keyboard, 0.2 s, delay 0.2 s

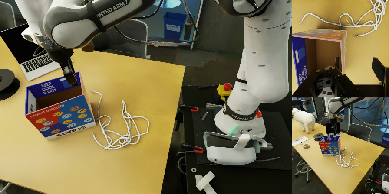R -265 508 494, 2 100 5, 39 4 -92, 60. Camera 839, 0 78 62, 100 0 0

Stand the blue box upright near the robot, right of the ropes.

> a7 r1 q1 x2
